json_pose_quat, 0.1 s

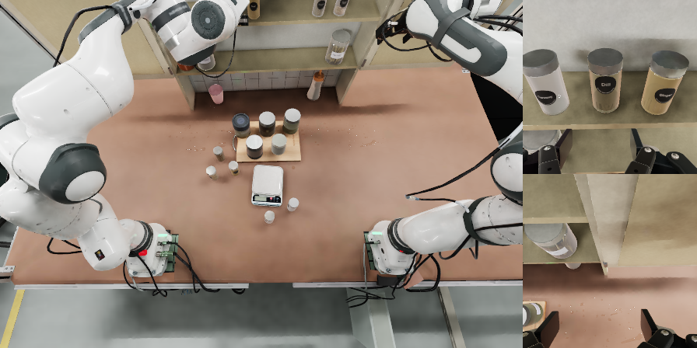R 627 -434 475, 36 1 -93, 3 -100 0, 84. L 672 132 530, 83 -2 -56, -1 -100 1, 65. Camera -92 24 1048, 36 1 -93, -1 -100 -1
{"right": {"position": [0.627, -0.434, 0.475], "rotation": [0.002, -0.983, -0.015, -0.181], "gripper": 0.084}, "left": {"position": [0.672, 0.132, 0.530], "rotation": [0.006, 0.882, -0.005, 0.470], "gripper": 0.065}}

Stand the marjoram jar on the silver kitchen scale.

{"right": {"position": [0.626, -0.434, 0.475], "rotation": [0.003, -0.984, -0.015, -0.180], "gripper": 0.085}, "left": {"position": [0.606, 0.156, 0.478], "rotation": [0.043, 0.925, -0.115, 0.360]}}
